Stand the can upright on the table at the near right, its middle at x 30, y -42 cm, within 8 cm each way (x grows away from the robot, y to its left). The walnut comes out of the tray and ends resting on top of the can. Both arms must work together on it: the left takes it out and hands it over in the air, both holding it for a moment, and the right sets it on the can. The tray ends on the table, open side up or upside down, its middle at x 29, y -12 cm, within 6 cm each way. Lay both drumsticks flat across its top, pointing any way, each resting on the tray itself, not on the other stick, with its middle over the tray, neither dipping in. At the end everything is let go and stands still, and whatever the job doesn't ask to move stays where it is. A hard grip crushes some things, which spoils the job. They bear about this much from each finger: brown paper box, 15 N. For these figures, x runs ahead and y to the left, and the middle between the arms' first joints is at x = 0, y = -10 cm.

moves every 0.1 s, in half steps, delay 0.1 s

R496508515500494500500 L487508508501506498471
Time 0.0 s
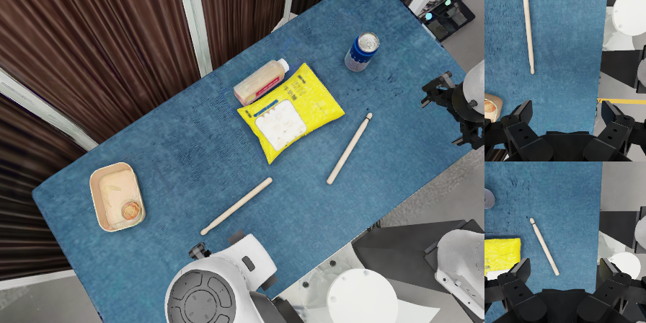C577 R599680313503600500559498419085e666595217 L494682237501600499561499421085e565594145

R494514528500486500500 L474518515501510496471
R486532562500470500500 L442540531502522491474
R481548593498456499500 L415560547501532486483
R472568624497442498500 L389580562500542480492
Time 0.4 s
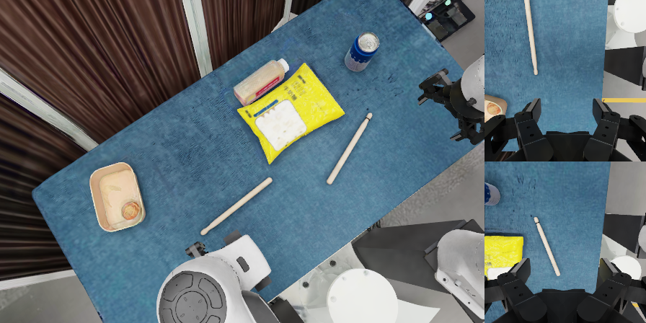C577 R597682318501600502567501426085e663593223 L489684239503600502554500416056e560592149

R467580645495432496500 L372594574498548476500
R462590659495426496500 L364602586498552476500
R460592665496424495500 L362606592498552476500
R458594666496424495500 L359606595498552476500
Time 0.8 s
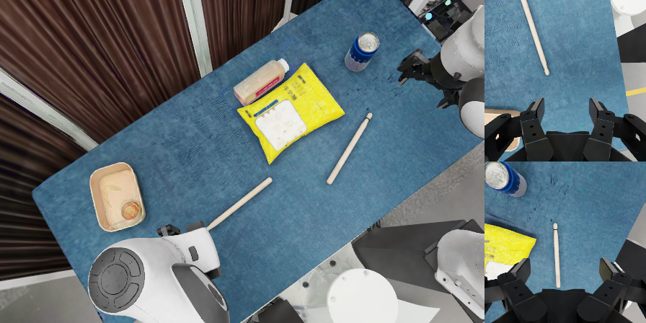C577 R593692338499600502589502454085e653588241 L471696247513599501532497405056e543588168

R457592668496422495500 L359606595500552477500
R456592667498422496500 L357604595500554477500
R453592667497424498500 L357604591501554476500
R456586657497430498500 L357602588499554474500
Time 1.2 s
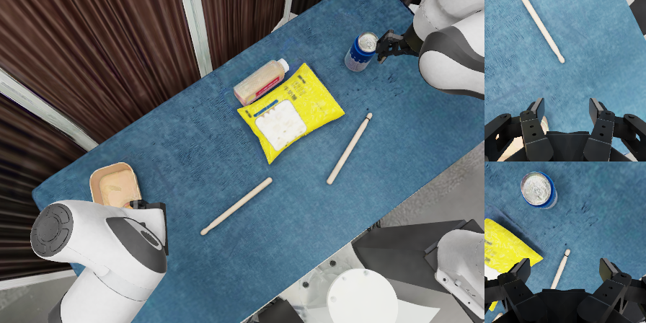C577 R589704360500600502600500491085e638589263 L453709258521598498506496400056e523593193

R457582648498434499500 L355602584500554473500
R466568619497448500500 L362598582502552474500
R475554596497460500500 L369594582502548474500
R483536562497476500500 L395578571501538478500
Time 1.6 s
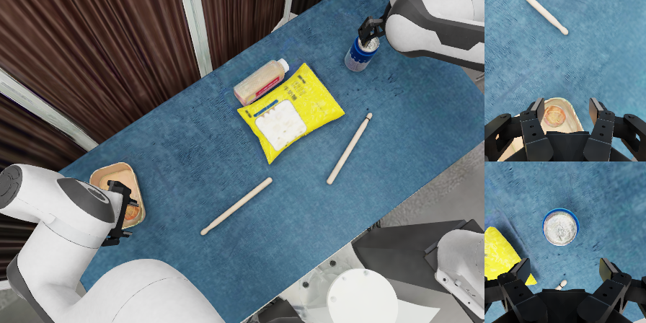C577 R584713377501600501598499520085e626595278 L434722267530595491480497402056e506609211

R487520538499486502500 L416564559503530482500
R490510517499492502500 L446540542502520487500
R492506507 L468522529503512490500
R495506504 L484508518503506492500
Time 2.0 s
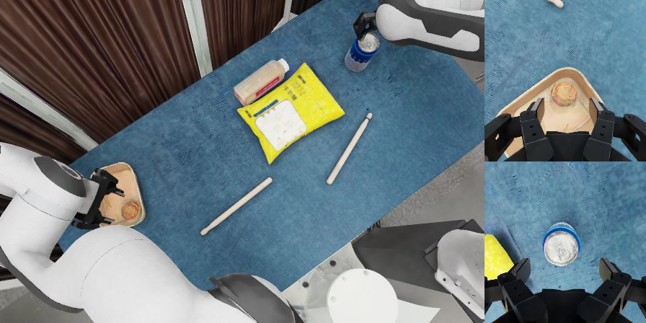C577 R583715382501600502597499525085e623598282 L424730273533593487468498405056e495622218

R496508502 L492500511502502494500
R498508503 L497500508502502494500
R498508503 L498502506502502494500
R499506502 L498506506
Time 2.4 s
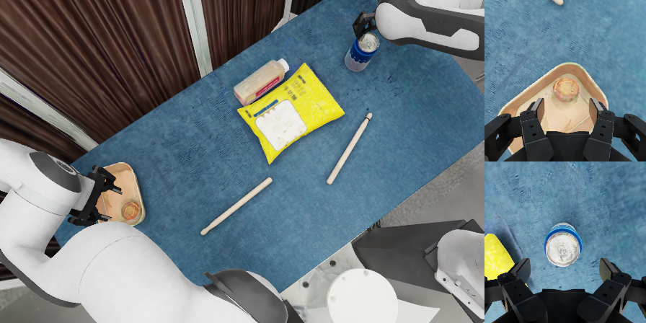C577 R582716382500600501597500526085e623599283 L424729274534593487467499406056e494625219

L499508504
L500506503
hold
hold
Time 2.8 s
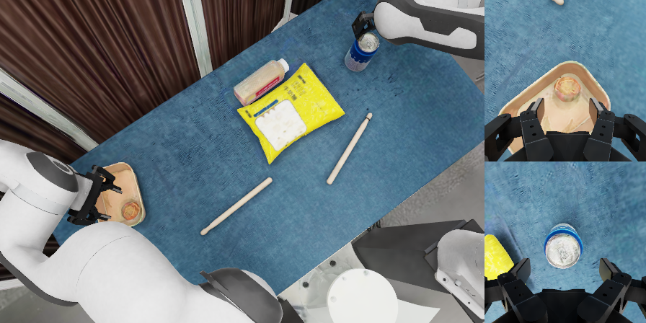C577 R582716382500600501597500526085e623599284 L423730275536592487467500406056e492627219

L502496501
L501496498
hold
hold
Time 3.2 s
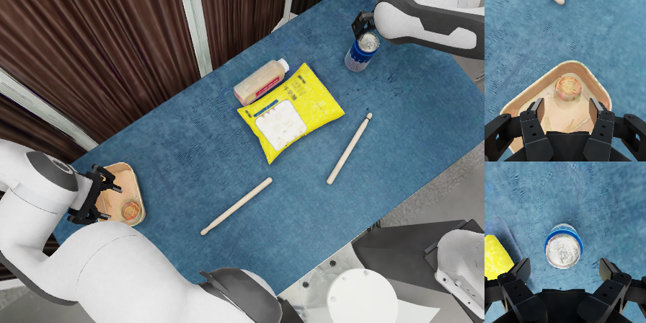C577 R582716382500600501597500526085e623599284 L423730275536592487467500406056e492627219

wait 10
R496512505 L508516496
R491528508 L513532492
R490556510 L519554492
R489582512 L520570493
R489590514 L524578495
R492588517 L524580498
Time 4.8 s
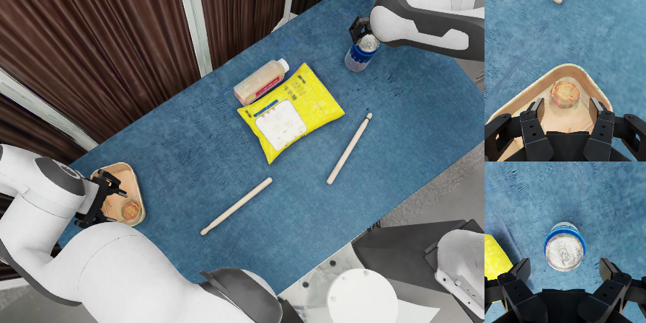C577 R582723381501600499597500525085e621601286 L426737272537592486467499406056e492627220

R494574518 L519572502
R495560516 L515562504
R494542518 L507546508
R492530517 L503534510
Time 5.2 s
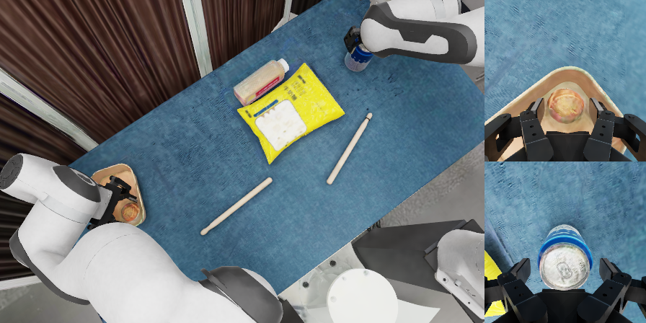C577 R582732381501600498597499525085e618605290 L430745271537592486467499405056e492627220

R492518517 L499524512
R492512517 L496520512
R494510515 L495518514
R494510515 L495516514
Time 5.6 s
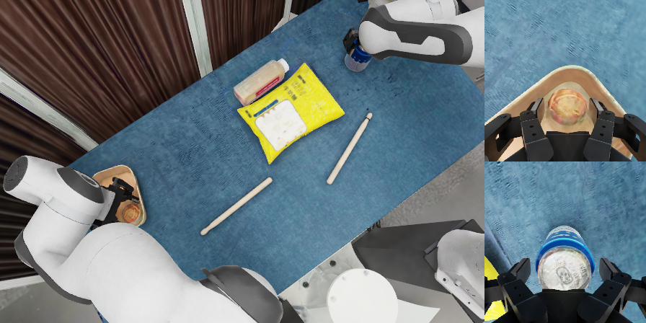C577 R582733382501600499597499525085e618605291 L430746271537592487467500405056e492628220

R494512515 L497516510
R494512511 L498512509
R497510508502500501460 L498508503502500501460
R496506505500500500460 L496502502500500500460
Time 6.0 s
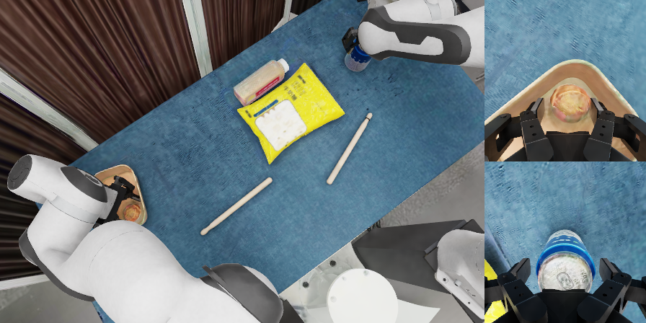C577 R581735383500600500597500526081e618606291 L430748272536593487467500406053e493628221

R498500503500500500460 L496498499500500500460
R499498502500500500460 L496496499500500500460
R500496500500500500460 L497496500500500500460
R501496498500500500460 L497496500500500500460
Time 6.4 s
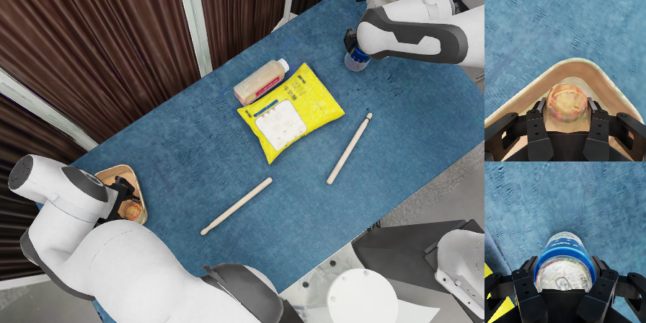C577 R581735383500600500597500526064e617606292 L430749272536593487467500406045e492629221

R501496498500500500460 L497496500
R501496498 L496496499
R501476498 L489476502
R502456497 L484454505
R517428468500496500490 L476420509500498497490
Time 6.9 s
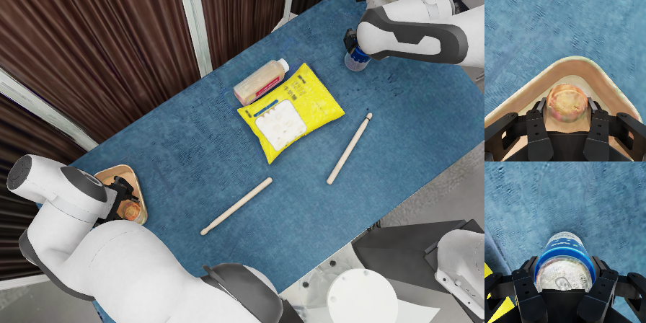C577 R580735384500600501597500526064e618605291 L428747273535593488467500406045e492628221

R534404438500490500490 L473392510499496494490
R564414388498484499490 L493362510502484481490
R588434346497478498490 L513344510503472470490
R605458316497474498490 L567370517502464464490
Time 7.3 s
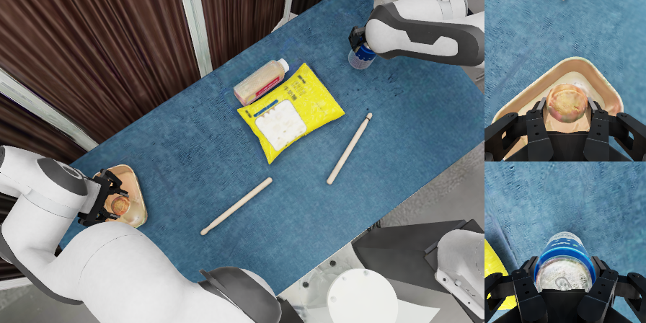C577 R584726377499600501595501531064e623600284 L426731275541591491471504404045e492626219

R610474305500472497490 L612402526502464464490
R610480305503472500490 L656440534500464463490
R608482308504472501490 L686464534499464462490
R604480311504472501490 L701472528499464462490
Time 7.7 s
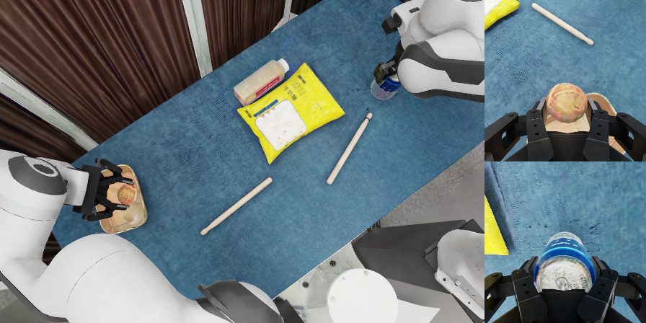C577 R598725352501600498590500544064e635591268 L441719282557582503489511401045e494620215

R601480314506472502490 L704472520499466462490
R591490331505474504490 L701470518499464464490
R581500348506476505490 L700468517500464467490
R555516393506484505490 L698468515498464469490
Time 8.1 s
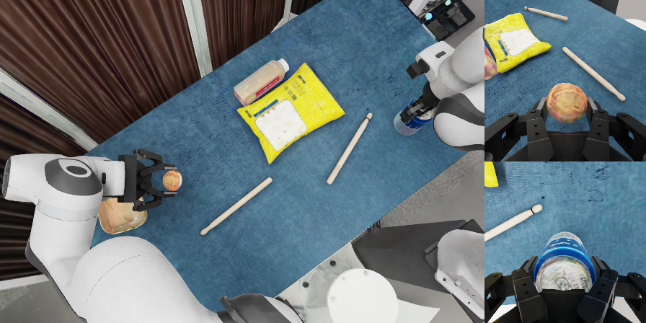C577 R611725329502600497584500555064e647587251 L468716289572568515507514401045e501612212

R532530434506490505490 L698470513497464468490
R515534466508494503490 L698470513496464469490
R509538484504496501490 L696472511496464469490
R506532492 L696474511496464469490
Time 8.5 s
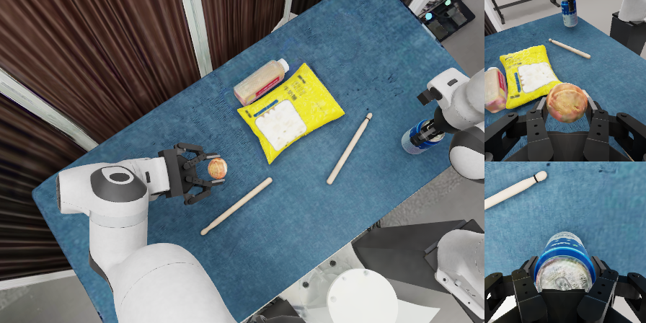C577 R614729322500600500582501557064e651587245 L495712296579553529526514404045e509604209

R506528495 L694474510496466469490
R506522495 L693476509496466469490
R505516494 L688476508496468469490
R505512494 L682478506494468471490
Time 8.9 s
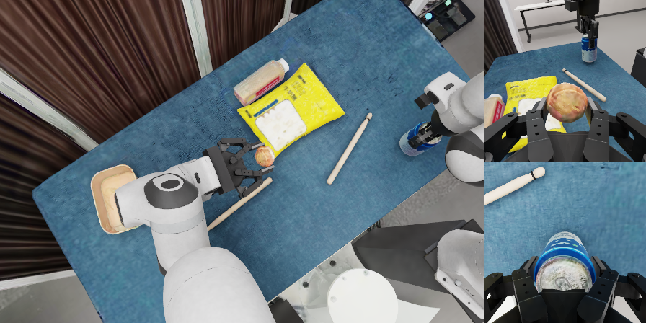C577 R615732321500600499582500557064e649587248 L522708303582537544544509411045e518599206

R504510495 L674480505495470474490
R504506495 L642484496496478479490
R502506494 L610488490496484485490
R502504494 L566494482496490492490
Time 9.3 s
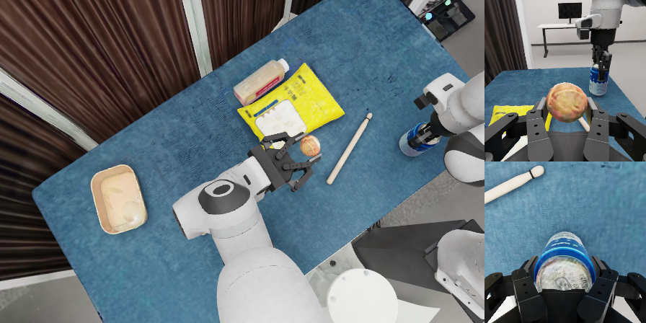C577 R615733322500600499582500557064e648587250 L544705308580526555556502417045e525596204

R502502494 L533498480497494498490
R502502494 L514500478
R502502494 L511500478
R500502493 L511500478
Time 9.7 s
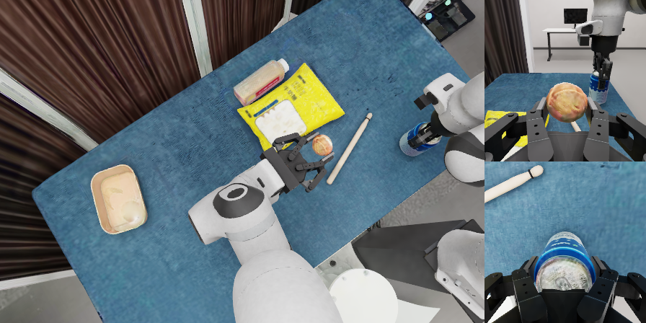C577 R615733322500600500582500558064e648587250 L547704308579524557559500419045e527595204

R499502492 L511500478
R499500494 L512500481
L510498487
L508498493
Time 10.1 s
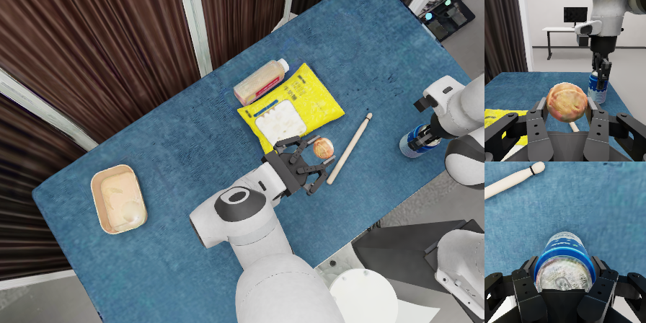C577 R615734321500600500581500559064e649587250 L548705305578525557559500419045e528594202

R499496502 L504498498
R499496502
R499496502
L498502503
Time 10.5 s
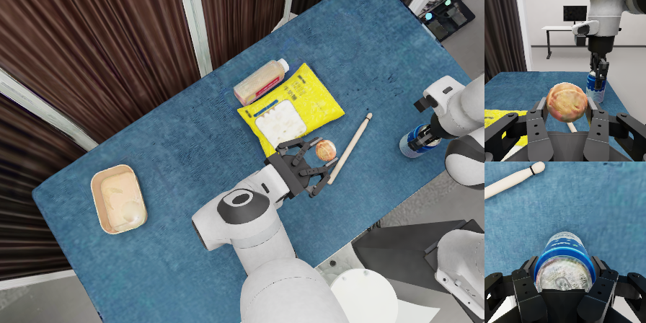C577 R615734321500600500581500559064e649587250 L548704304578526557558500419045e529594201

L498502503
L498502503
L498502503
L499502504
L499502504
L500502503
L500502503
L500502503
L499502504
L499502504
L499502504
L499500504
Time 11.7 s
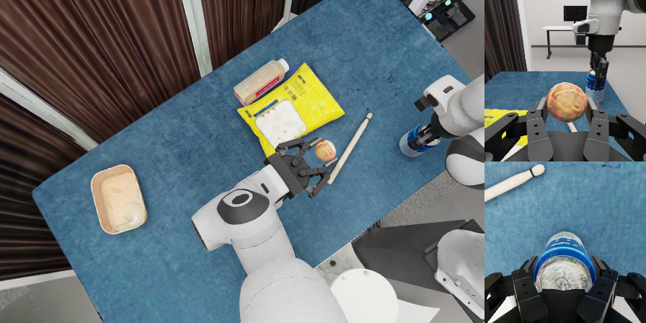C577 R615733321500600500581500558064e649587249 L548705304578526557559500419045e529594202

hold
hold
hold
hold
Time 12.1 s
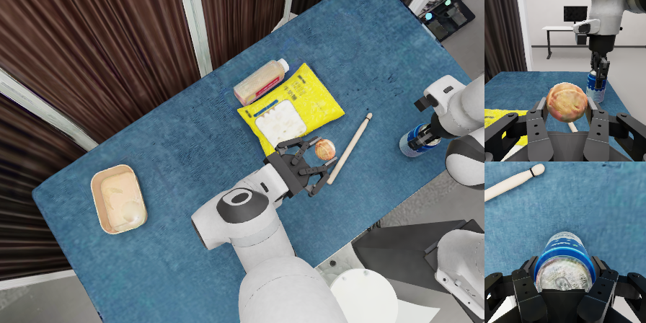C577 R615734321500600500581500558064e649587249 L548705305578526557559500419045e528594202

hold
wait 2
R500500500500500500521
R500498500500500500521
R500498500500500500521
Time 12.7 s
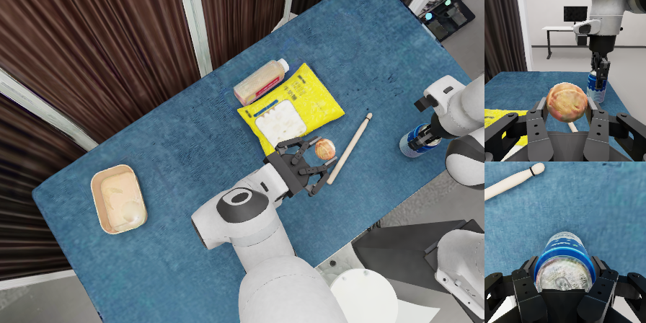C577 R615733321500600500581500558071e649587249 L548705305578525557559500419045e528594202

R500500500500500500514
R501482498500500500506
R502464497
R501424498496500505500
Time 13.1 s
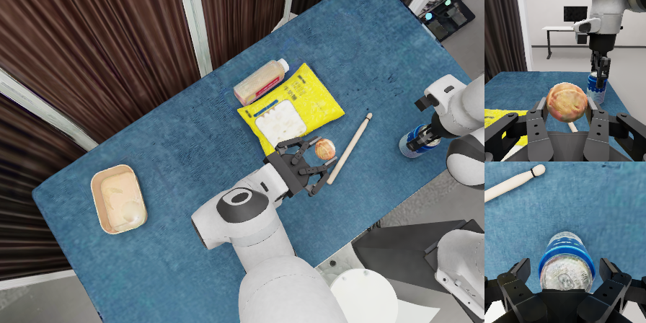C577 R615732321500600500581500558085e652587246 L548705305578525557559500419045e528594202

R499390502494500511500
R492366501480500533500
R486356499468500553500
R450374493456498572500
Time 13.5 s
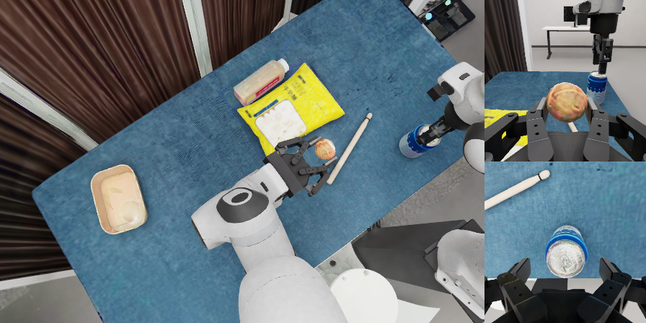C577 R616716320492599491582512556085e661589237 L548705305578525557559500419045e528594202

R419396492451496579500
R374430491450496580500
R346460495449496575500
R333482500449496572500
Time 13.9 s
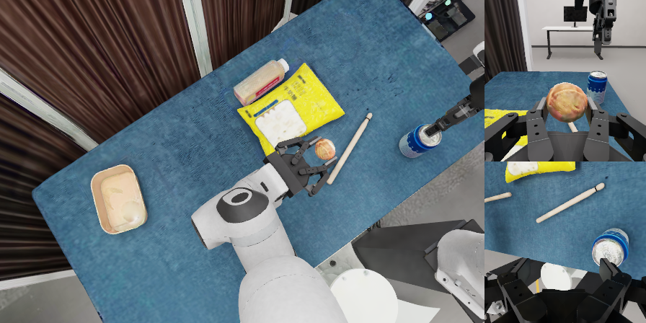C577 R600700316451581468567558546085e668591239 L548705305578525557559500419045e528594202

R332498507450496567500
R342508517454496565500
R352514524457498561500
R377526528470500547500
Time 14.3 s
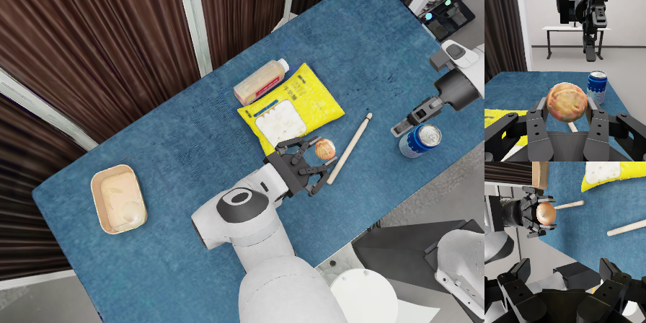C577 R575693310427543447536590524085e655589257 L548705305578525557559500419045e528594202

R395538527478500536500
R410548513492500521483
R417550501500502510483
R424548491505502504487
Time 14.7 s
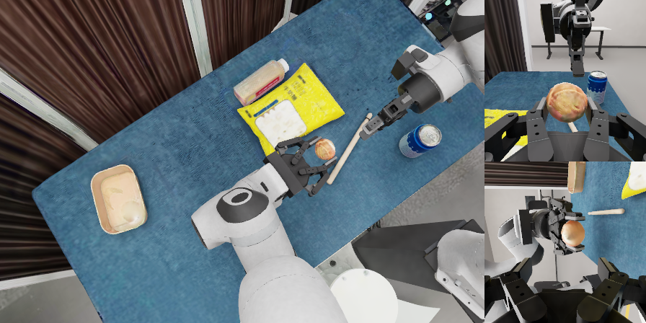C577 R561696309423525442522597513072e634590268 L548705305578525557559500419045e528594202

R430540483506504502500
R443538490507506500500
R452540494507506500500
R461542496508508499500
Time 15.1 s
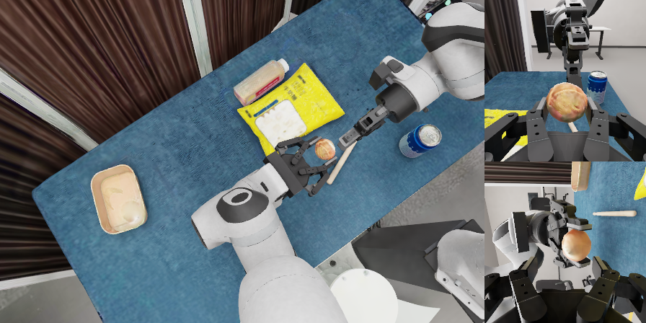C577 R551697304423523440520597512068e628592269 L548704305578525557559500419045e528594202

R464544498508508499500
R473542502508508499500
R479538504508508499500
R484534508508508499500
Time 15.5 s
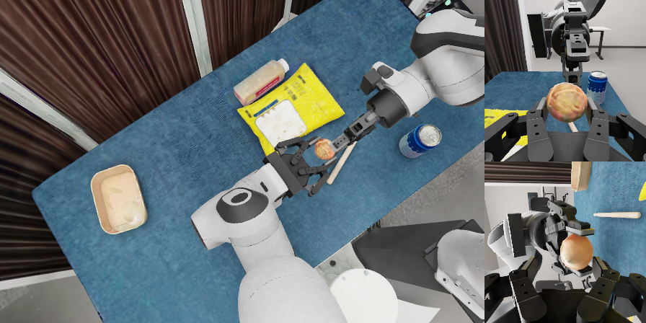C577 R548699302423524440520597512068e627592269 L548704305578525557559500419045e528594202

R486532509508508499500
R489530512507508500500
R489528512507508500500
R489528512507508500500
R490528513507508500500
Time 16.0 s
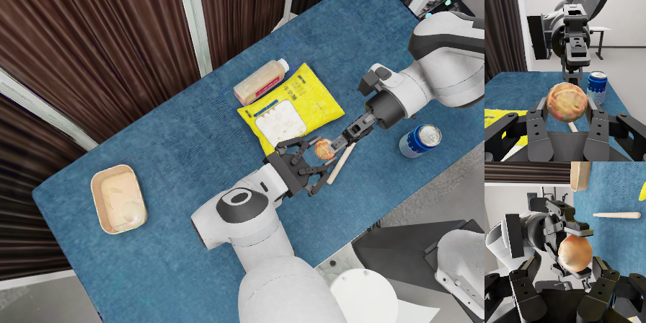C577 R547699302423524441520597513068e626592269 L548704305578525557559500419045e528594202

R493526510506506499500
R497522508504504498500
R501514506504502498460
R502506504503500500460
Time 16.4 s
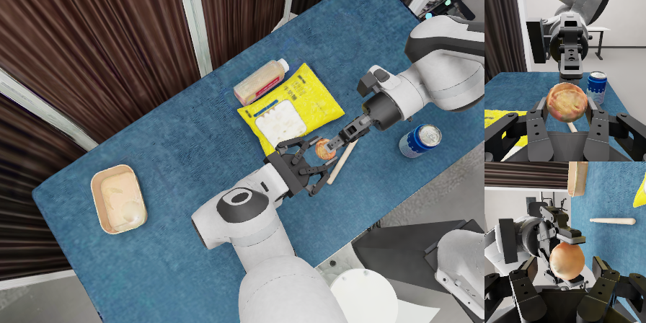C577 R546703303422526444521597515064e625593269 L548704305579525557558500419045e528594202

R500498503500500500460
R499496502500500500460
R499496502500500500460
R500496503500500500460
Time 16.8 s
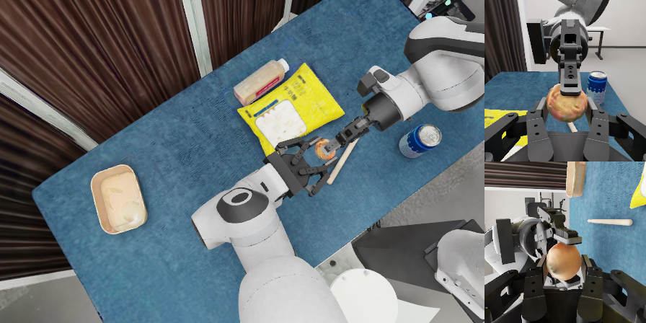C577 R546703303421526444521597515040e624593269 L548704305578525557559500419045e528594202

R500496503500500500460
R500496503500500500460
R500496503
R500496503
hold
R500496503
R500496503
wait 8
L500502497499500502521
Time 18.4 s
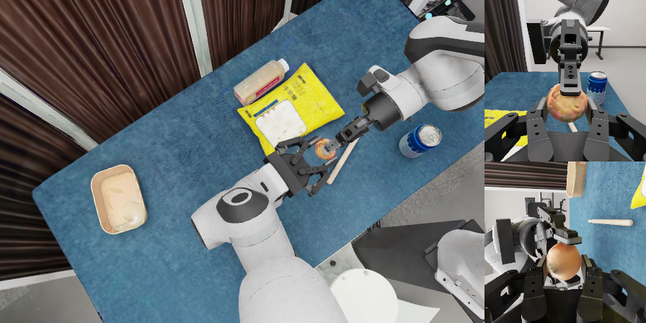C577 R546703303421526444521597515040e624593269 L548704305578525557559500419045e528594202

L500502497499500502521
L500502497499500502521
L498502499499500502515
R503504492 L480494487500500500506
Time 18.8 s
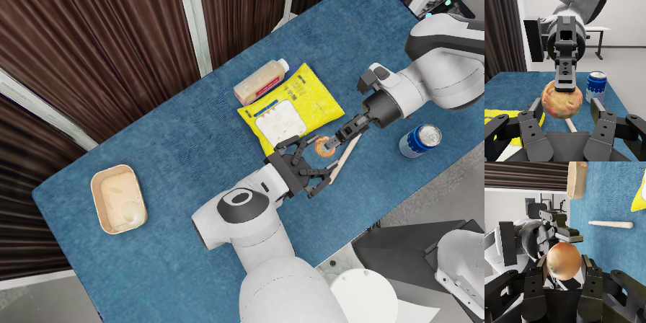C577 R546702305421526444521597516040e624593269 L549704305579525556558500419066e528594202

R504508488 L462488477
R518502499 L425480454497500500500
R533498510 L393472435496498499500
R564494525504500491490 L358482436483488500472
